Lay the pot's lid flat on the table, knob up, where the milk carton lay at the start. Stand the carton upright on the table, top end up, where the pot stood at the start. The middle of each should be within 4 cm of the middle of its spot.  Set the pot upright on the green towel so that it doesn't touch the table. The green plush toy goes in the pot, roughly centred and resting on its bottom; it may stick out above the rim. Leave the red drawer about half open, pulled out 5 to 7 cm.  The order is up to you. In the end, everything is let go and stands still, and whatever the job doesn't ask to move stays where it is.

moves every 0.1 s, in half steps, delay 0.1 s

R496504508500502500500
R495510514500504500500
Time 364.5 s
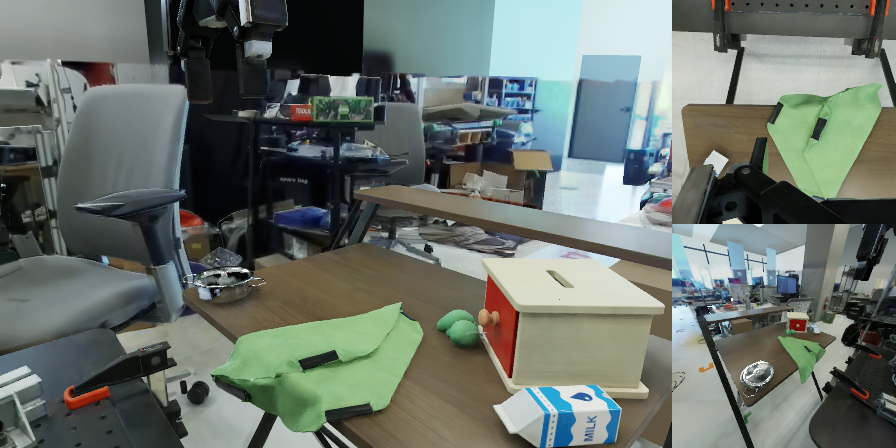C515 R477503347503600497434504575090e390397274

R484522539500512502500
R477534561498518502500
R470544581500524504500
R468548592500526504500
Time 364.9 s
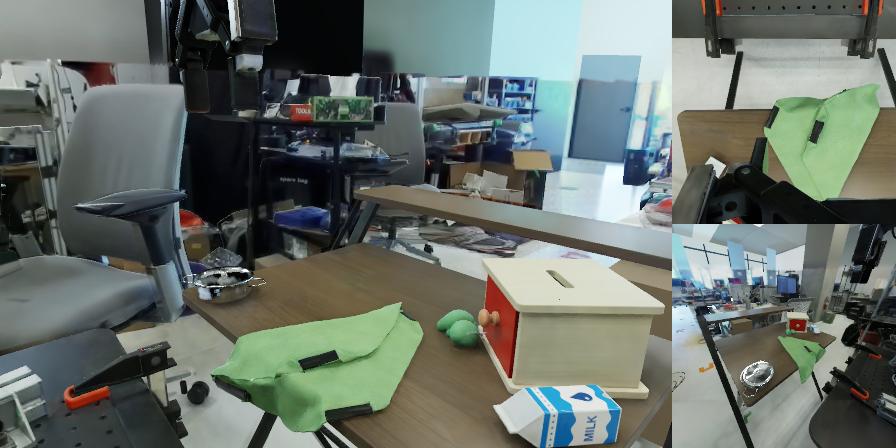C515 R474506351502600495438505578090e392396276

R470550595500528506500
R472550595500528506500
R474550595502528506500
R474550597502528506500
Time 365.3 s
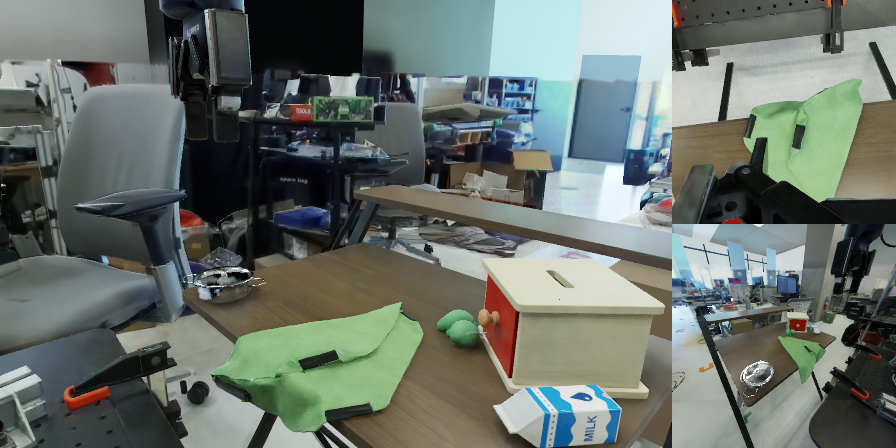C515 R469513362500600494447505585090e399396283

R481536575502522506500
R479536577502522506500
R478536579502524506500
R472542589502528506500
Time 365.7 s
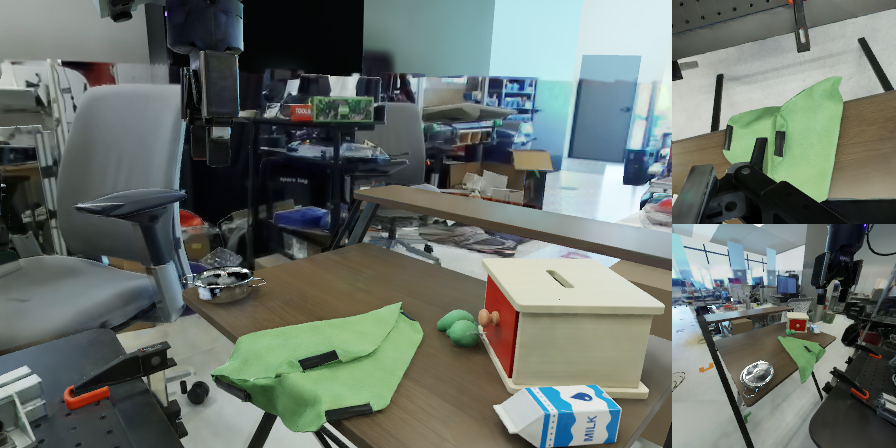C515 R465519372497600494456504590090e406396290

R477534573502522504500
R477538577502522504500
R478540579502524504500
R474544587502526504500
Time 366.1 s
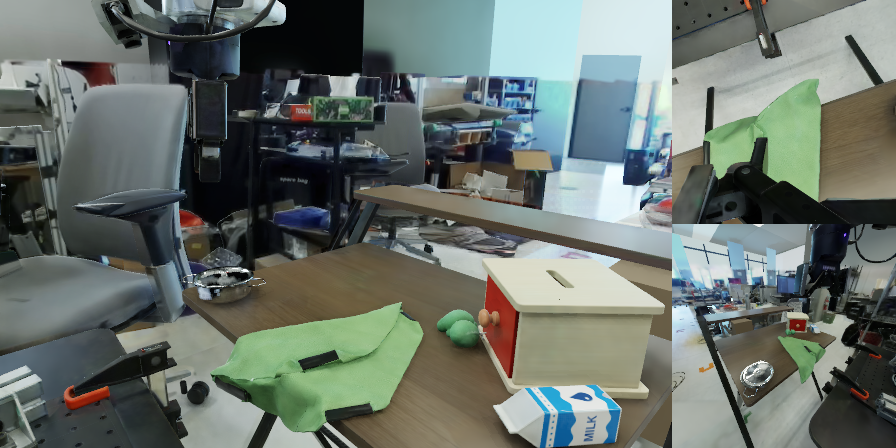C515 R461525382494600495466503594090e412398297

R481536571502520504500
R481538573500520504500
R481540577500522504500
R478544587500526502500
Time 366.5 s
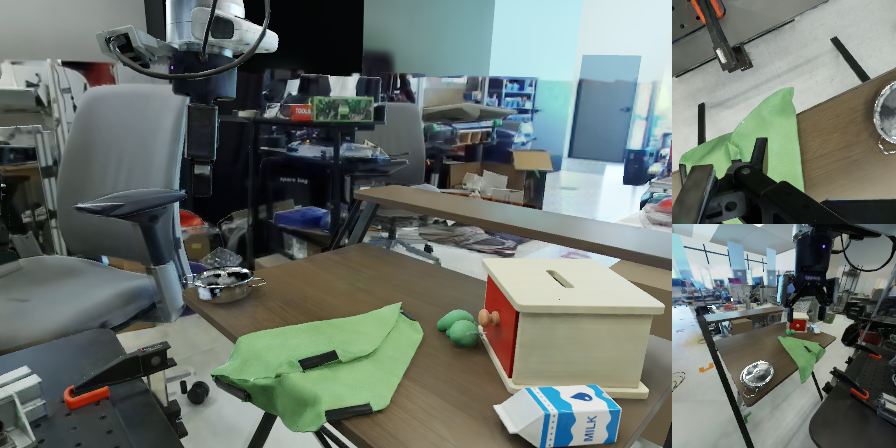C515 R456530391491600496476502597090e417401304

R481538571502520502500
R479540573502520502500
R479542577502522502500
R478544585500526502500
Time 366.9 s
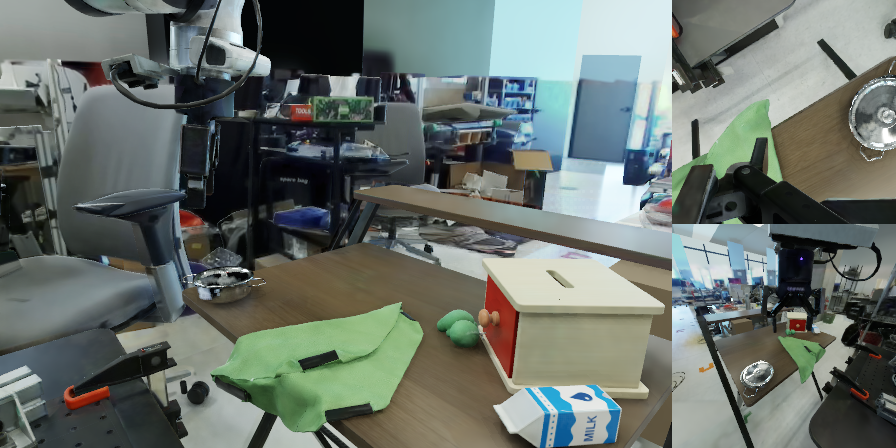C515 R452536401489599497486501599090e422405311

R483536571500520502500
R483540573500520502500
R483542575502522502500
R483542577502524502500
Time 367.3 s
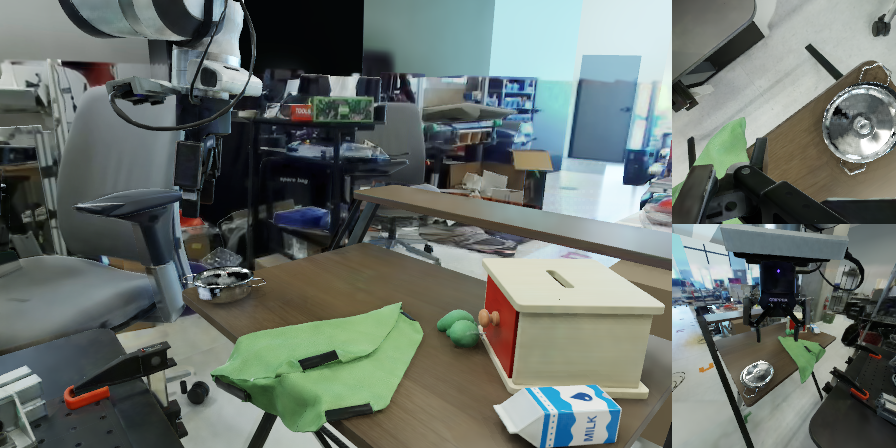C515 R448541411486599498496501600090e426409318

R487536567502520500500
R491532558500518500500
R496528550500514500500
R498522544500514498500
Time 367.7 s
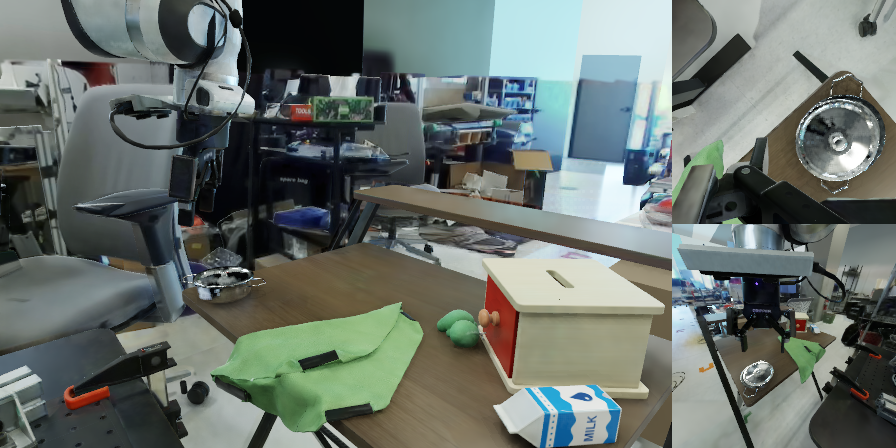C515 R444547419484599500504501600090e429414324

R502520540502512498500
R502516534502510498500
R503514530502508498500
R503512526500508498500
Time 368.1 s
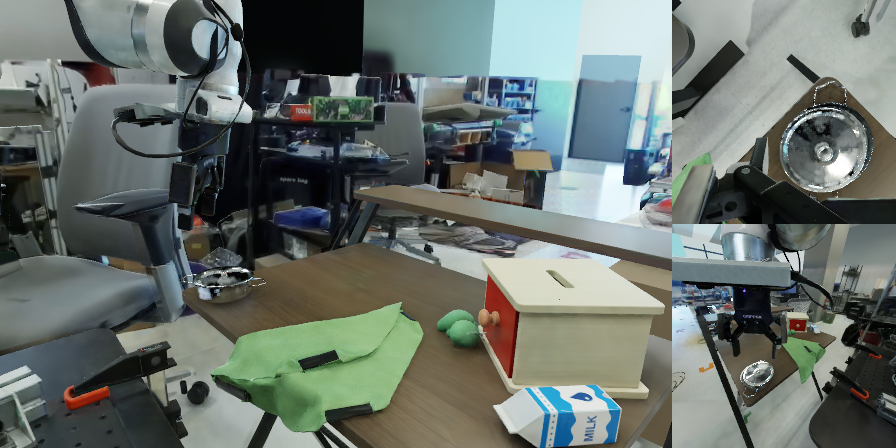C515 R443549423484599501509500600090e430417328

R503512526500508498500
R501512526500508498500
R503510520500508498500
R505506516500506496500
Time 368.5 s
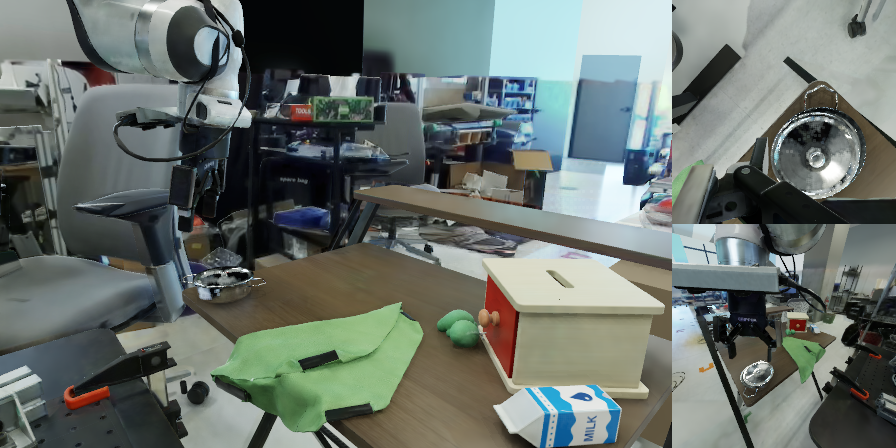C515 R442551426483599501511501599090e430419329

R507504512
R506502508
R506502508
R508502506
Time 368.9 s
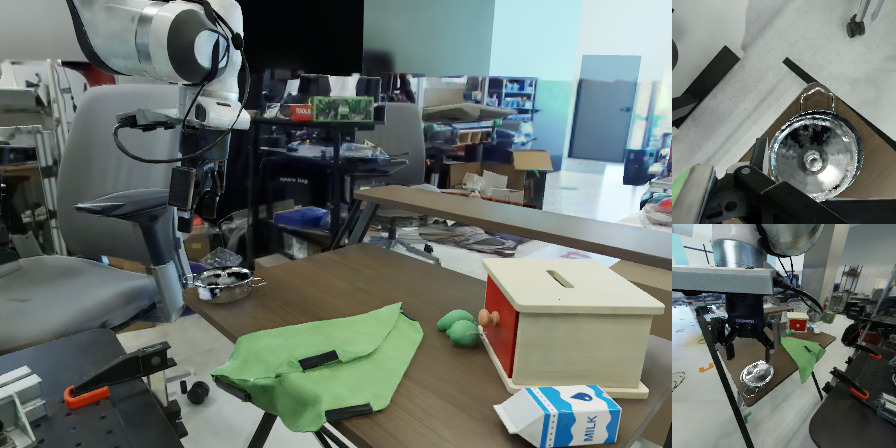C515 R442551427483599501513501599090e430419330

R506502506
R504502504
hold
hold
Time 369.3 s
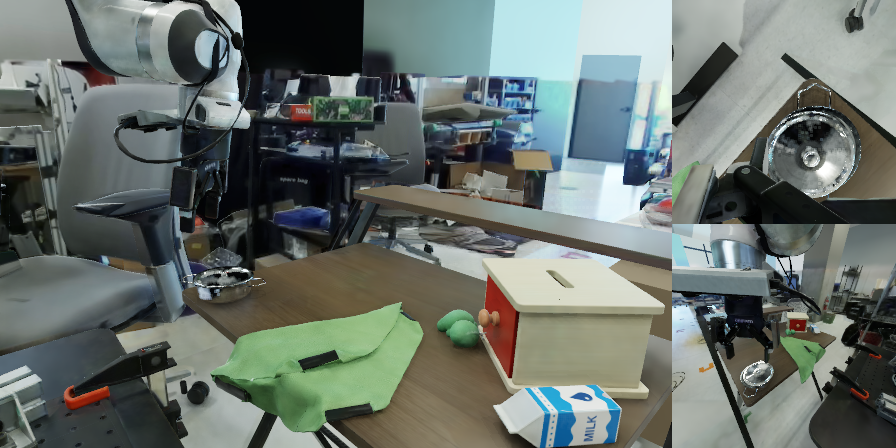C515 R443551428485599502514500599090e430420331

hold
hold
hold
R496506500500500502464
R494514500500500502464
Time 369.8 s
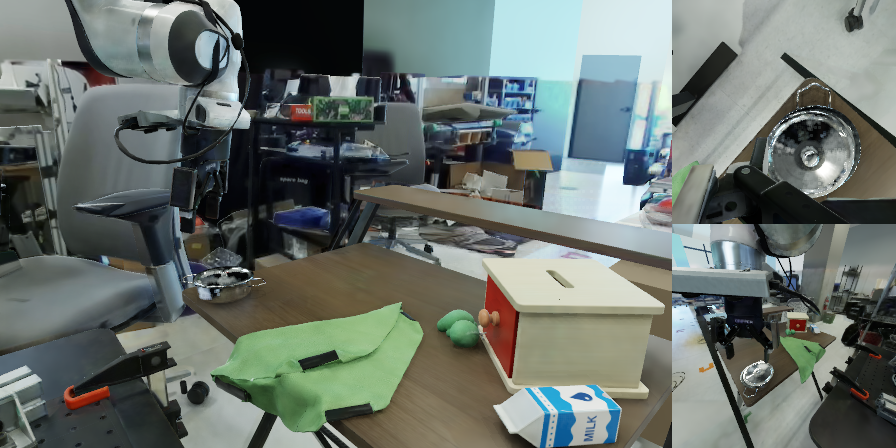C515 R443551428485599502514500599088e430420331

R484534503500500500467
R476552503500500500477
R472570503500500500487
R472576501
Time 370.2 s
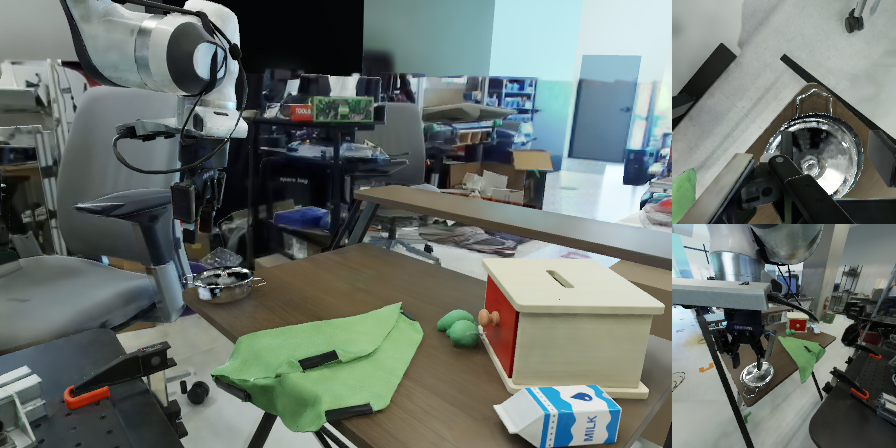C515 R441556428485599502514500599056e430422333

R478572499
R486554499
R492540500
R496530502
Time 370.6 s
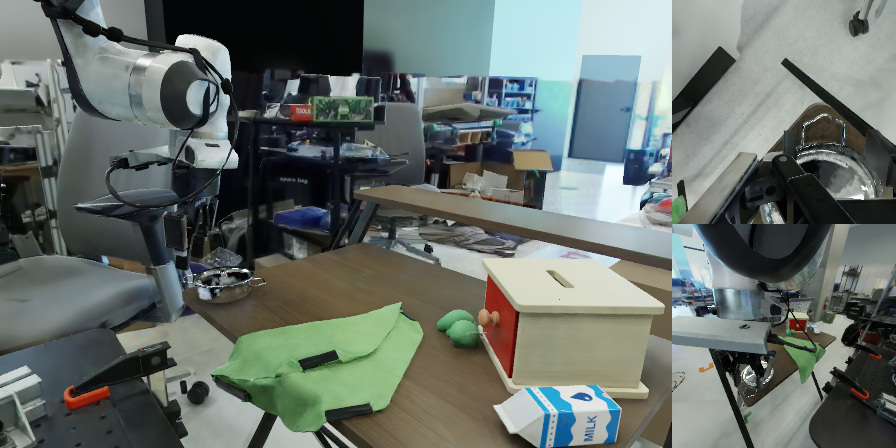C515 R437567428485599502514501599054e431427337

R498526504
R496524504
R496522502
R496518502
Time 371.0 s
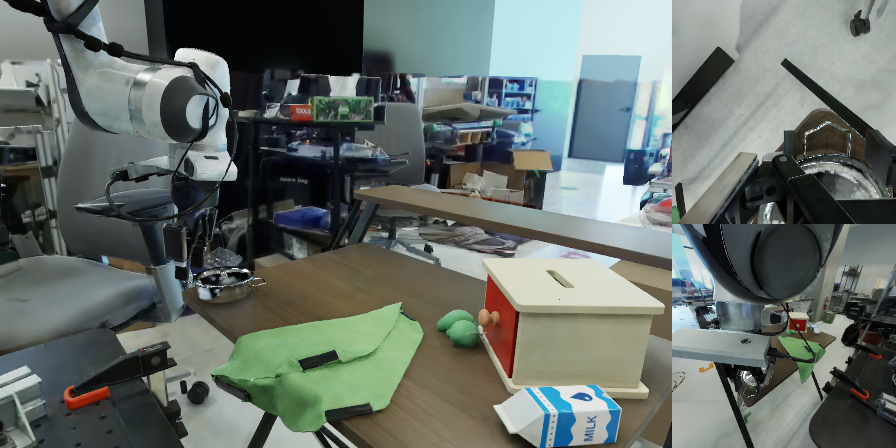C515 R437571428485599502514500599054e431429339

R498518502
R498518502
R498516502
R498510502
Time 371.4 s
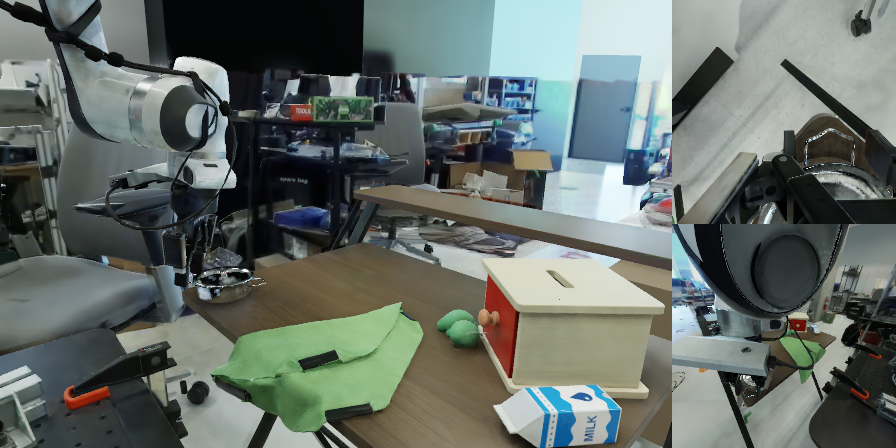C515 R436574428485599502514500599054e431431340

R500506502
hold
hold
hold
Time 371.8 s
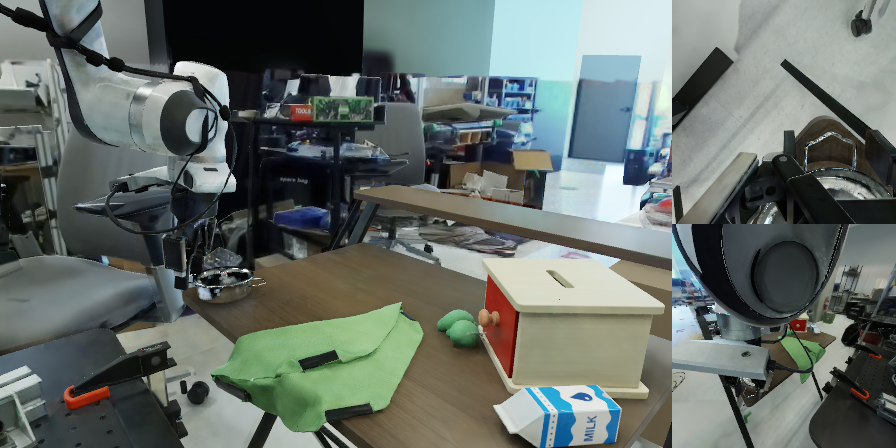C515 R436575429485599502514500599054e431432341

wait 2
R500500498500500500460
R500500498500500500460
R500500498500500500460
R500500498500500500460
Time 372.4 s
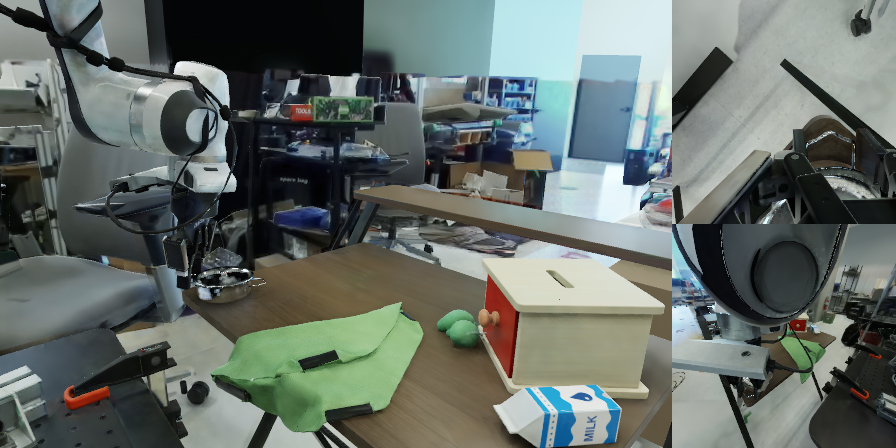C515 R436575429485599502514500599039e431432341

R500500498500500500464
R500500498500500500464
R500500498500500500464
R500500498
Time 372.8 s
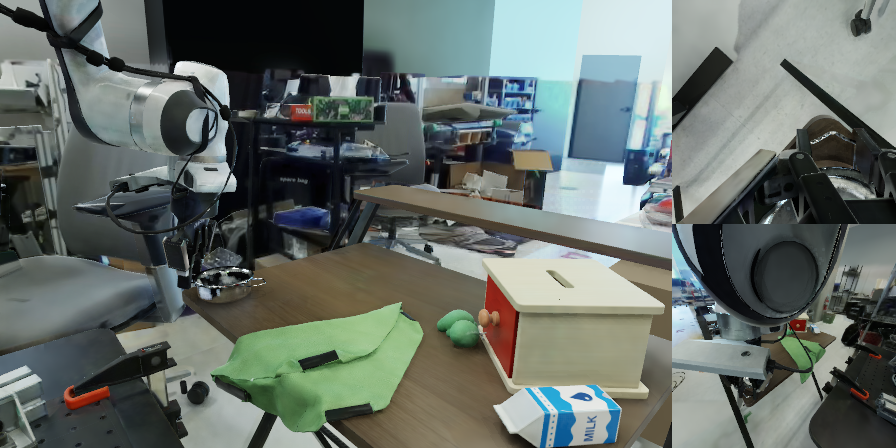C515 R436575429485599502514500599036e432431341

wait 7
R500492498
R500486498
R508472492500498500490
R515458485500494500490
R537450466500486500490
R556448445500478502490
R549456444498478502490
R553464434496476502490
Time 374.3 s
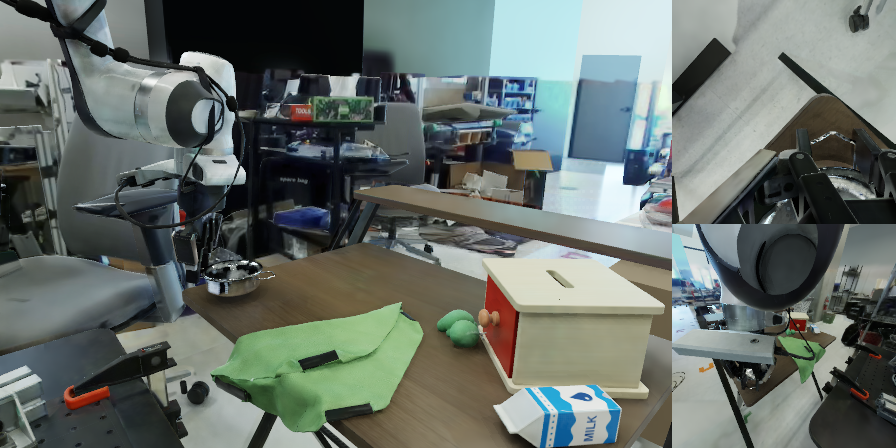C515 R442571427486599503510499600036e432429339

R551470430496472504490
R543474434496472504490
R549474432496470504490
R553476428498468504490
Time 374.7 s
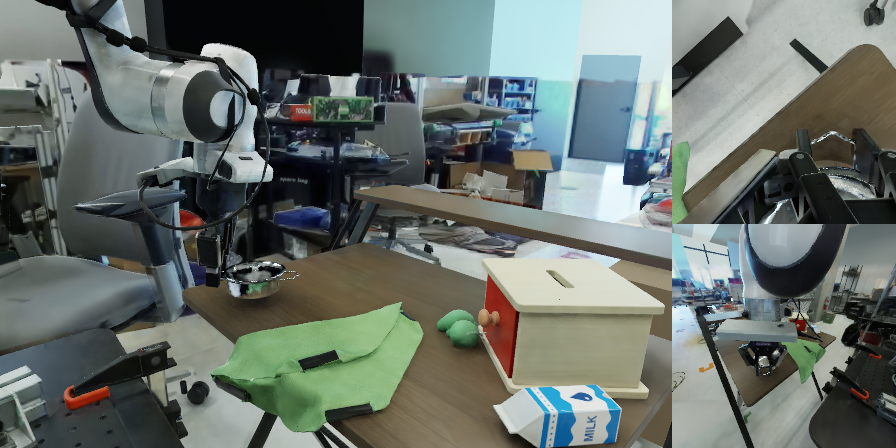C515 R451570419486599501499499600036e436427334

R547476434498470504490
R551476432498470506490
R553476430496468504490
R547474436498470504490
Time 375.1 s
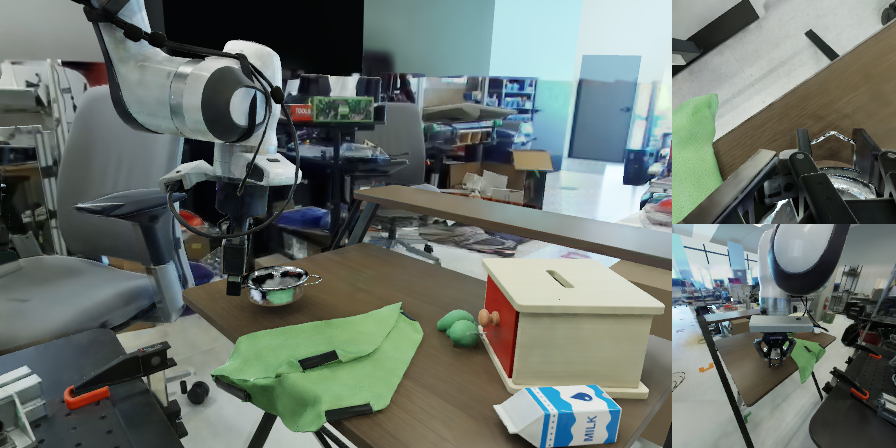C515 R461570410487599499486499599036e440425330

R549474436498470504490
R553474432498468504490
R547476438498470504490
R551476436498470506490
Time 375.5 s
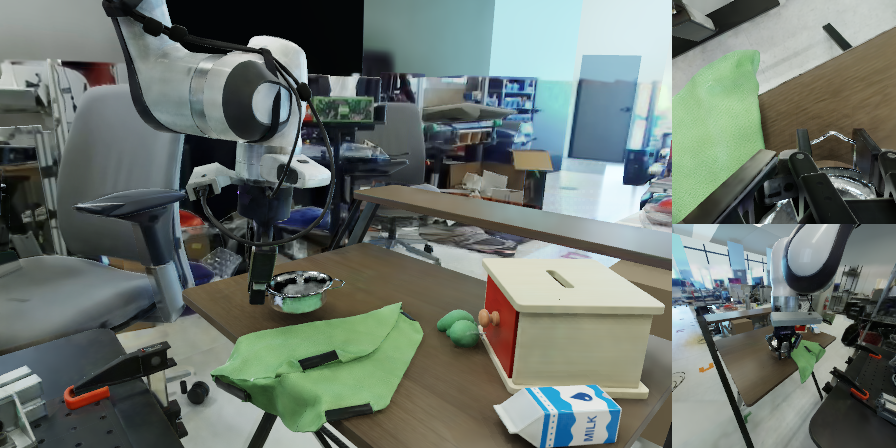C515 R471570402487599497474500597036e443424326

R553476434496468506490
R547476438496470504490
R551476438498470504490
R555476435498468504490
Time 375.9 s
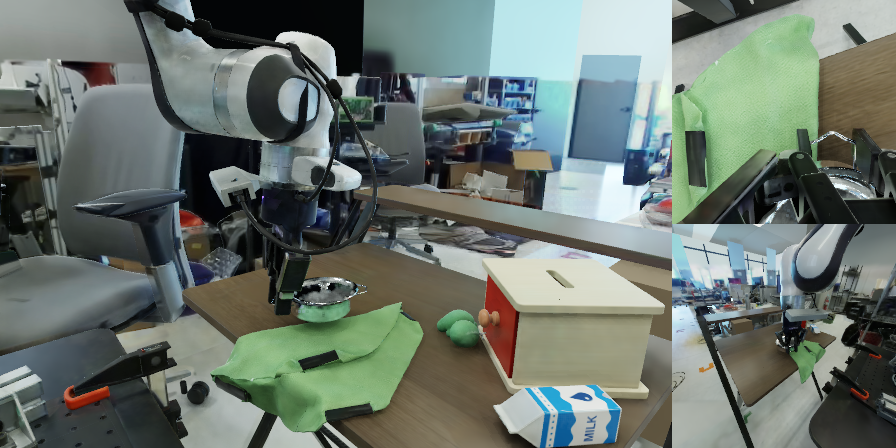C515 R480570393487599495462500592036e446424322

R549478440498470504490
R549482442498472504490
R544484448498474504490
R538486454498476504490
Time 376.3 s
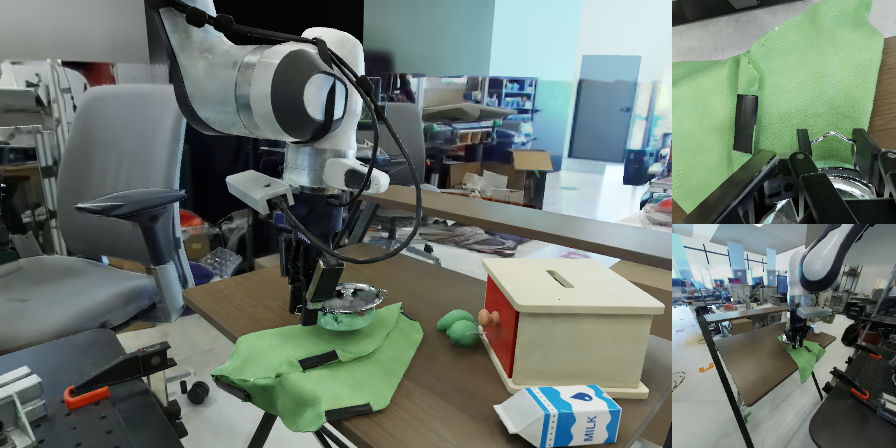C515 R489570385488599493451500587036e449423318

R528488463498480504490
R523494471498484504490
R517498477498486504490
R513502481498488504490
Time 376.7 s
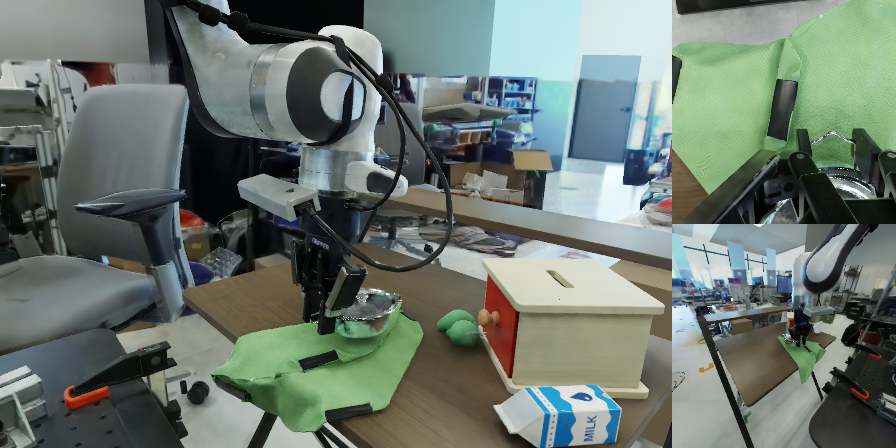C515 R494570381489599492445500583036e451423316

R511506483498488504490
R511508485498490504490
R510504490498492504490
R510506494500494504490
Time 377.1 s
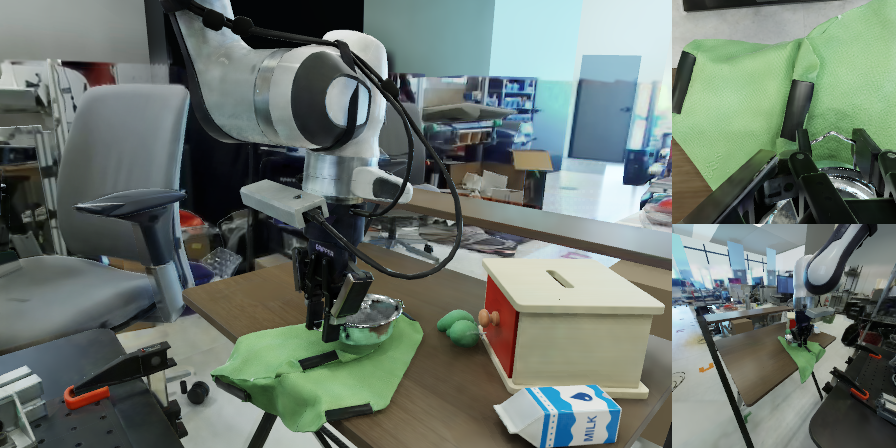C515 R495571378489599491442501582036e452424316

R508508498500494502490
R508506502500494502490
R510504504500494502490
R510500506
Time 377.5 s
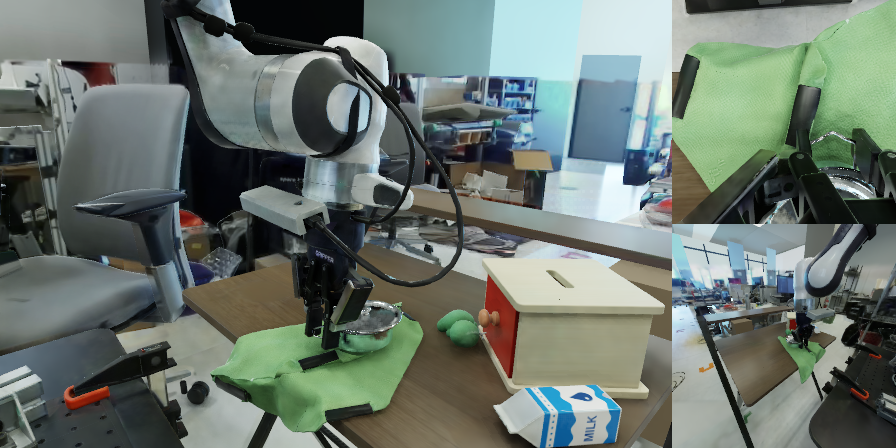C515 R495573377488599490442501581036e452425316

R510500506
R510500506
R510500506
R508500504
R506500502
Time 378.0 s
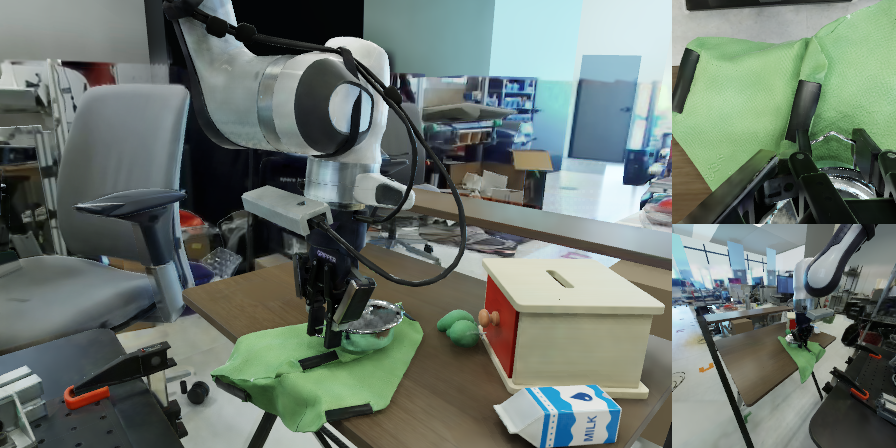C515 R496573378488599491440501580036e453425316

hold
hold
R496498498
R494498498
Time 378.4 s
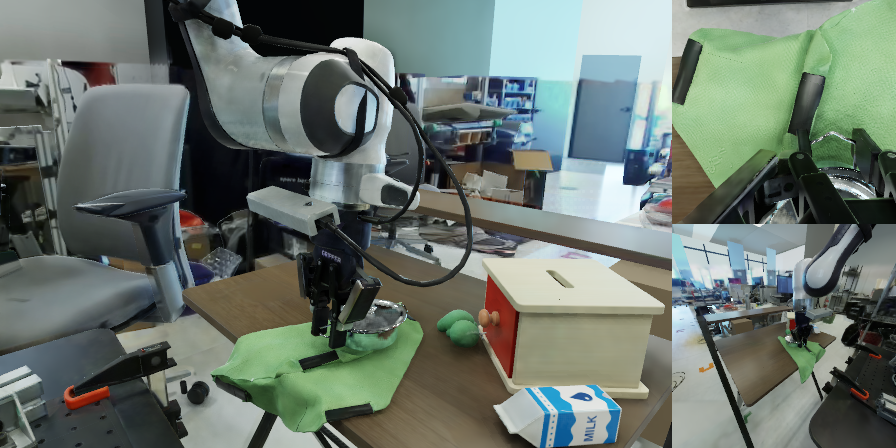C515 R497573378488599490440501580036e453426316

R494498498
R494498498
R494498500
R496498500
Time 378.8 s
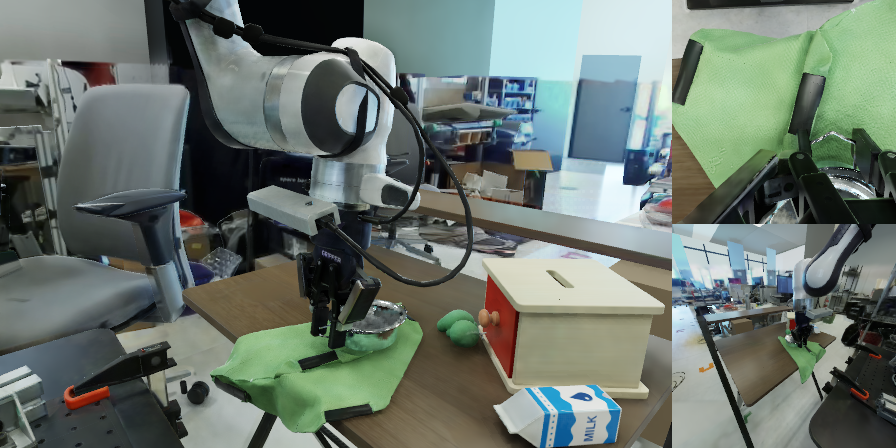C515 R496573378488599490440500580036e453426316

hold
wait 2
R498500500500500500526
R498500498500500500526
R498500498500500500526
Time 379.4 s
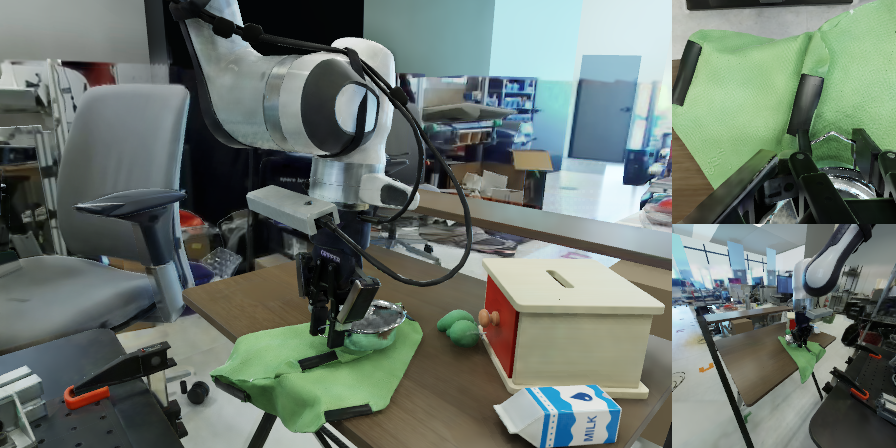C515 R496573378487599490440500580040e453426316

R498500498500500500519
R498500498500502500510
hold
hold
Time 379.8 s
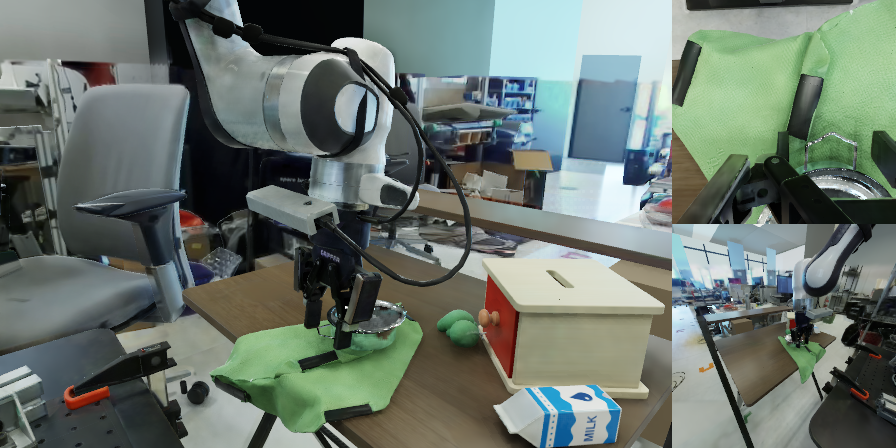C515 R496573378487599490440500580062e453426316

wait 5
R500488502
R500478502
R506450496504504498500
R512424491506506498500
R531418471512512491500
R546422454515518487500
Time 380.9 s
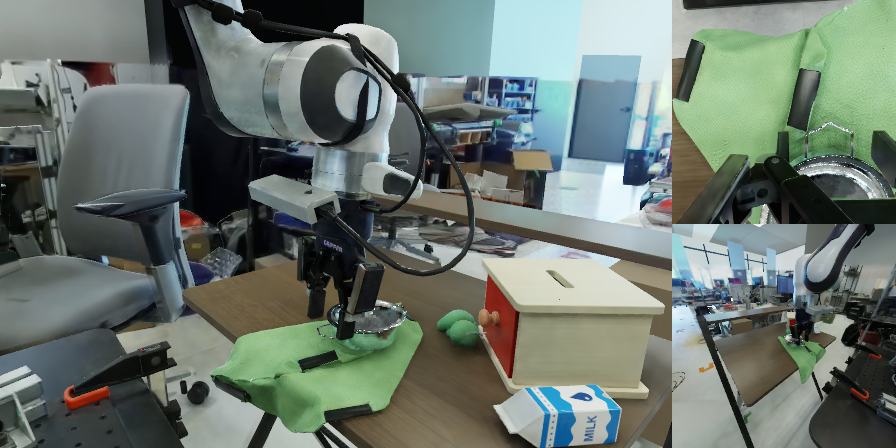C515 R498568378488599493442499582062e452423314

R546440448515518487500
R551460444519520485500
R555476443521522481500
R550484452521520483500
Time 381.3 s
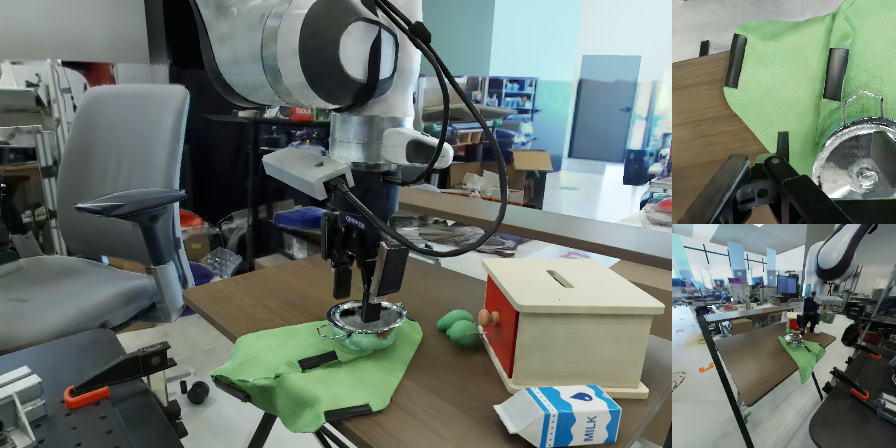C515 R506560371494600501453496588062e449417307

R556488447519520481500
R562488445519522477500
R556488453517518479500
R560490449517520477500
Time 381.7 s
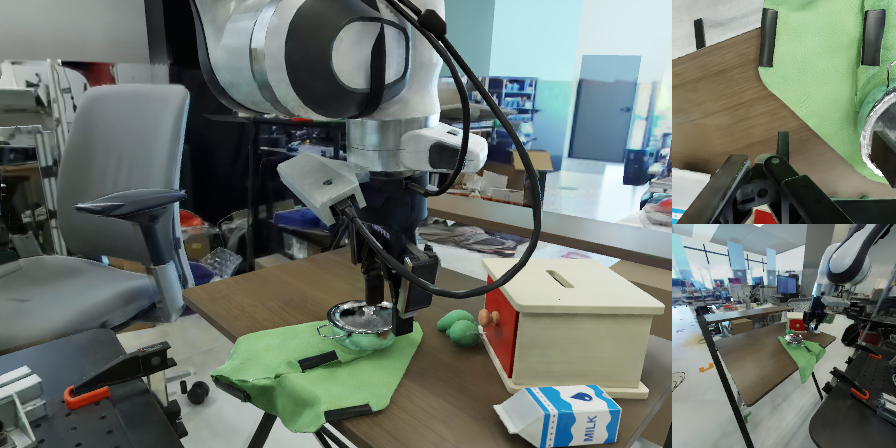C515 R515559364504599511464491593062e449415302

R566490447517522475500
R558492453515518477500
R562496449513520475500
R566498449513522475500
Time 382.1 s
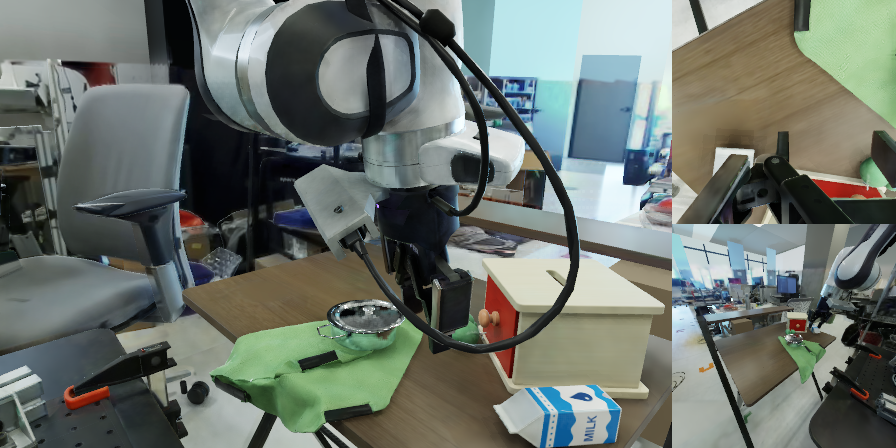C515 R524558356516597518474486596062e450415299

R558500457511518477500
R558508459511518477500
R556512465511518479500
R553514468509518480500
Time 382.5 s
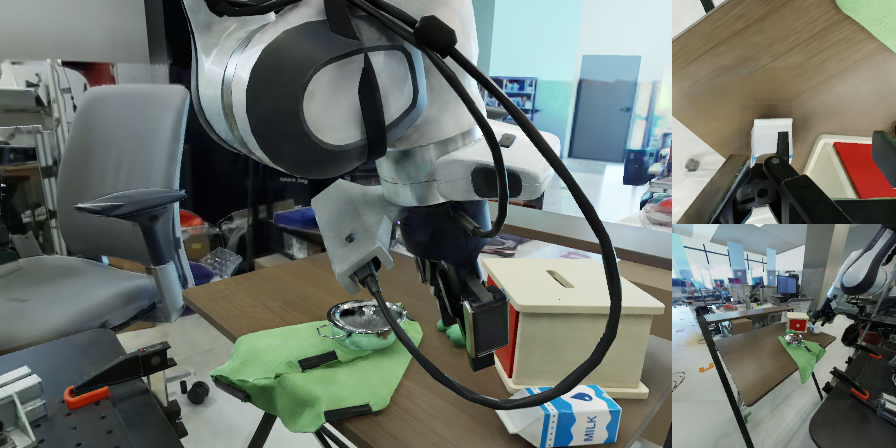C515 R533558348528594521482484597062e452416298

R543514476507514484500
R537512480505510486500
R533510486505508488500
R532510491503508488500
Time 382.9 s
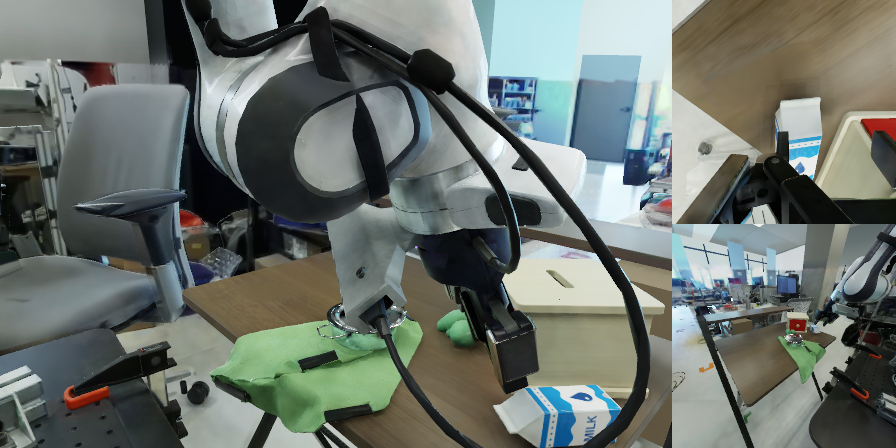C515 R538559343536590522488481597062e455418298

R530510491503508488500
R528510493504506490500
R524508497502504490500
R524508499502504492500
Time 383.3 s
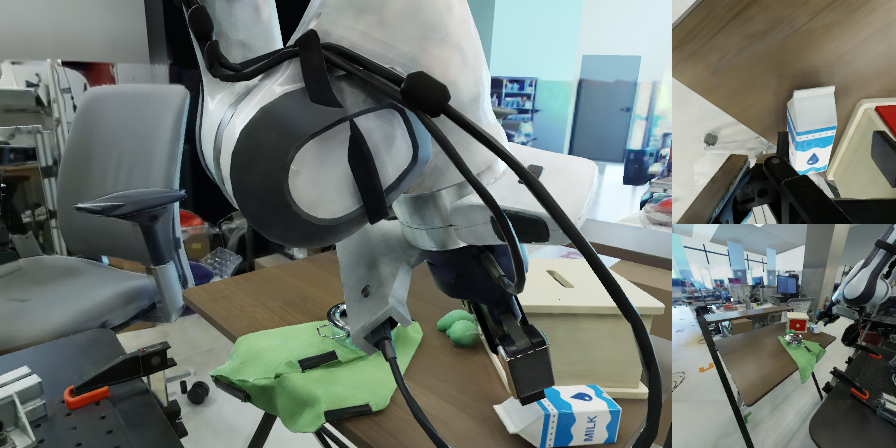C515 R541560341541589522491480598062e456420298

R526506497502504490500
R524506499502504492500
R520506503500502492500
R518506505
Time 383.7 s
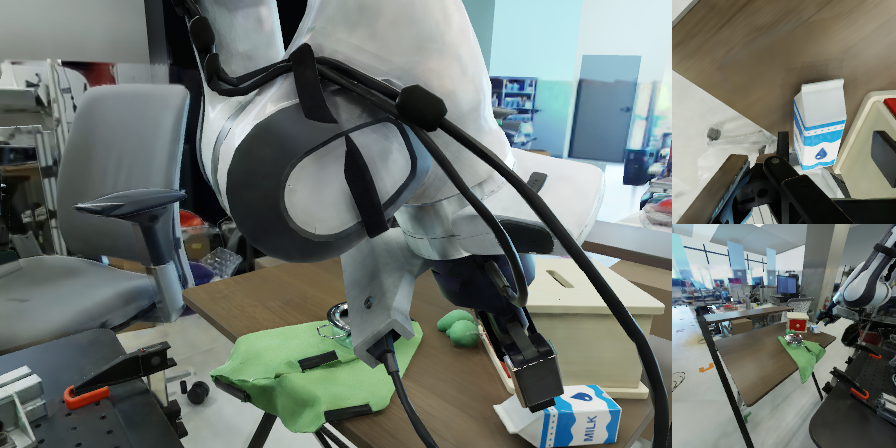C515 R543560339543587522493479598062e457421298

R516504509
R514504509
R514504509
R516504509
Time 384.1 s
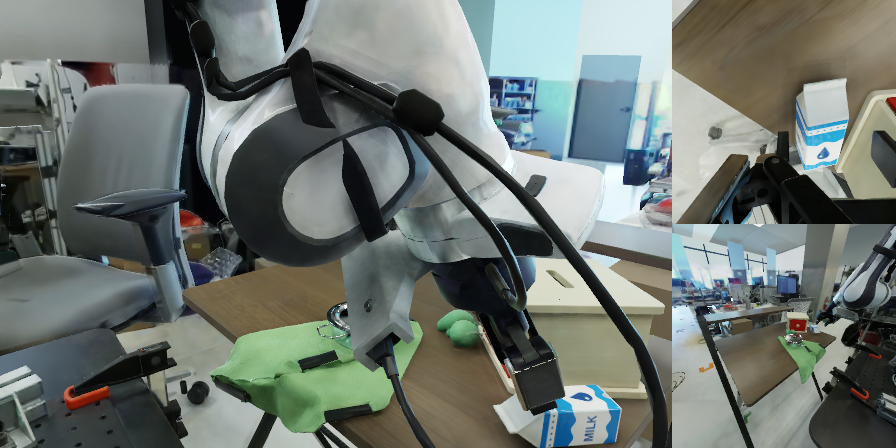C515 R543561339544587522493479598062e457421298

R514504509
R510504508
R506504504
hold
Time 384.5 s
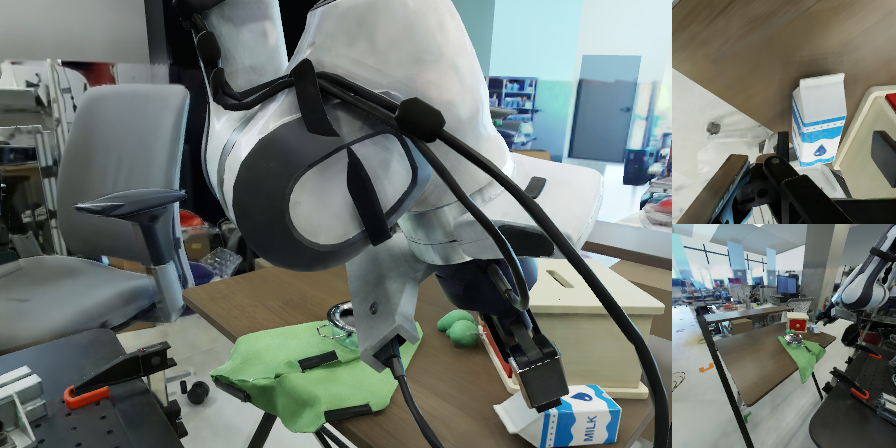C515 R544561340546586522493480598062e458422300

hold
hold
hold
hold
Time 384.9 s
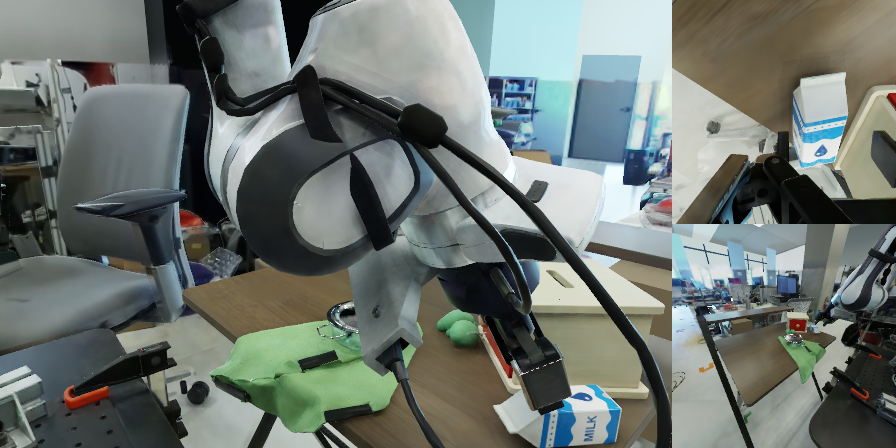C515 R545562340546586521493480598062e459423300

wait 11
R502504500
R506510502
R514528507
R523542511
R525546511
R529550513
R529546513
R529542513
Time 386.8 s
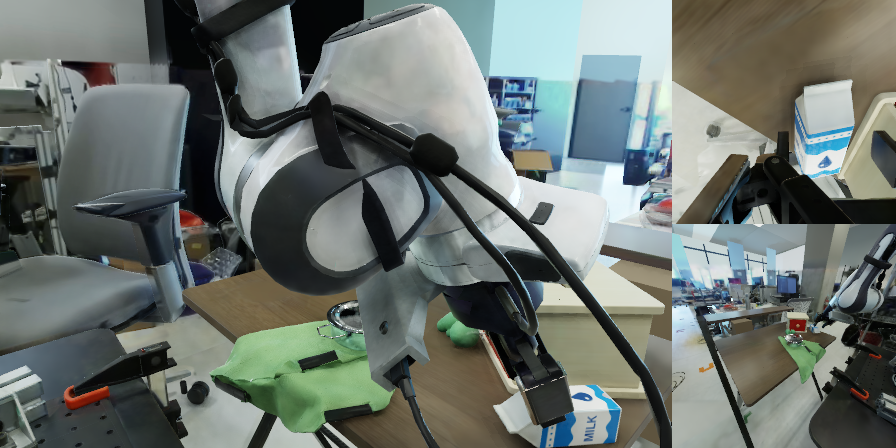C515 R546566341545587521493480598062e461426301

R527536513
R525534513
R523528511
R521528511
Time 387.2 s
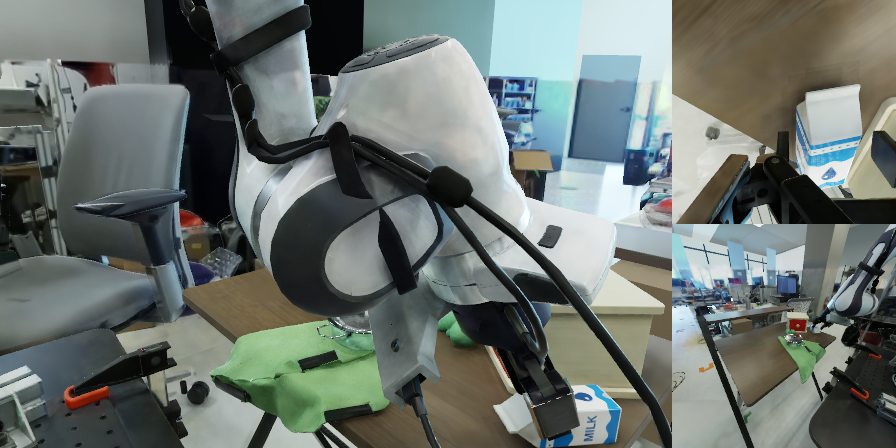C515 R548570342545587521493479598062e464430302

R521528511
R518526509
R514522509
R512518507
